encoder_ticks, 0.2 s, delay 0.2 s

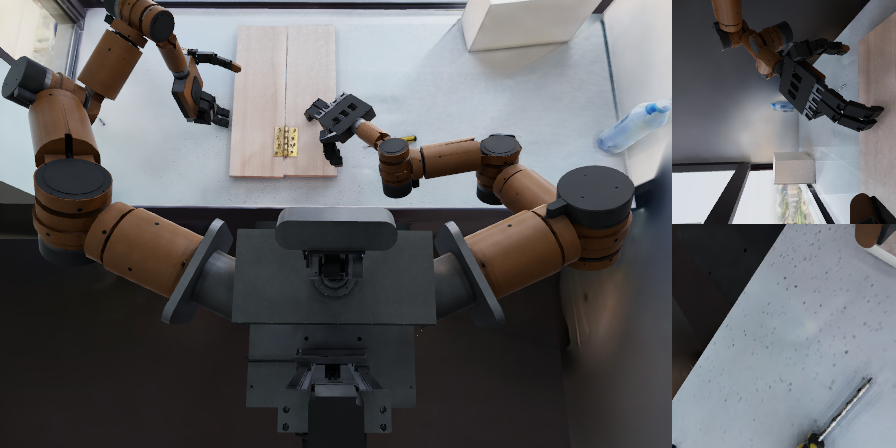R joints 148 -93 8 73 -1 -62 -107, 377 -15 44, -42 -16 -89, -91 5 41, 150, tips -94 -45 167, -185 -203 103, -163 -228 95, -37 -90 43, -19 -109 35. L joints -142 -44 -60 73 -64 -110 59, 517 292 144, 17 -97 -17, -67 1 -75, 151, tips -94 46 167, -184 208 113, -161 233 107, -37 91 42, -19 109 35. Camera -162 4 1267, 23 -1 -97, 0 -100 1
3726,984,2142,2875,2036,1345,832,150,-94,-45,167,-185,-203,103,-163,-228,95,-37,-90,43,-19,-109,35,433,1545,1366,2878,1317,794,2717,151,-94,46,167,-184,208,113,-161,233,107,-37,91,42,-19,109,35

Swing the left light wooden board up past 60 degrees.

3726,984,2142,2875,2036,1345,832,150,-94,-46,167,-184,-202,103,-163,-227,95,-38,-91,42,-19,-109,34,435,1542,1367,2876,1319,798,2718,151,-94,46,167,-184,208,112,-162,233,107,-37,91,42,-19,109,35
